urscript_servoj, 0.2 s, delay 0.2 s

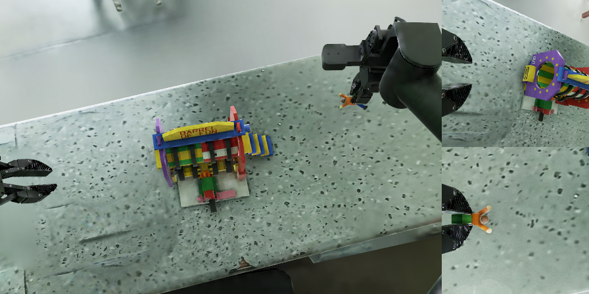R joints -78 -56 84 -76 0 31 78, 526 -421 87, -1 0 -100, 98 -19 -1, 13. L joints -112 90 -108 -119 43 33 -61, 401 300 212, 14 -56 -82, -97 -24 0, 27. Camera 148 -13 1018, 31 -5 -95, -17 -99 0
servoj([-1.3688, -0.9734, 1.4734, -1.3200, 0.0041, 0.5342, 1.3646]) # right
rq_move(224) # right
servoj([-1.9540, 1.5677, -1.8869, -2.0700, 0.7511, 0.5804, -1.0661]) # left
rq_move(189) # left

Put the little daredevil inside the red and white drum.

servoj([-1.3318, -1.0255, 1.4104, -1.3448, -0.1144, 0.4609, 1.3331]) # right
rq_move(255) # right
servoj([-1.9626, 1.5514, -1.8763, -2.1988, 0.9371, 0.8046, -0.8452]) # left
rq_move(173) # left
